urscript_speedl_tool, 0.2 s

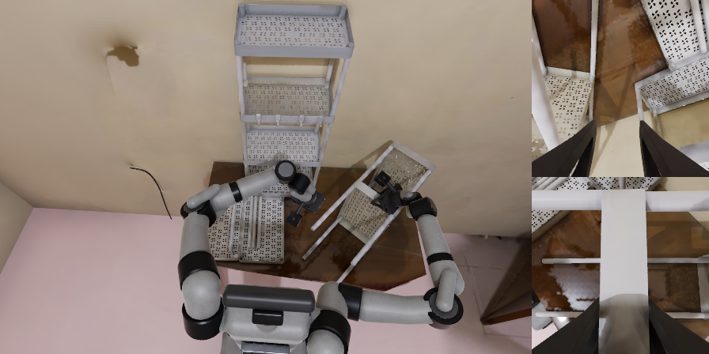R 422 1062 571, -42 82 39, 69 1 72, 35. L 160 1037 540, 15 97 21, -83 0 56, 39. Camera 1373, 1 85 53, 100 -1 0

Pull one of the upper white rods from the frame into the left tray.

speedl(in_tool([0.000, 0.000, 0.000, 0.00, 0.00, 0.00]), a=5) # right
rq_move(255) # right
speedl(in_tool([-0.130, -0.180, -0.068, 0.10, -0.04, 0.38]), a=5) # left
rq_move(142) # left
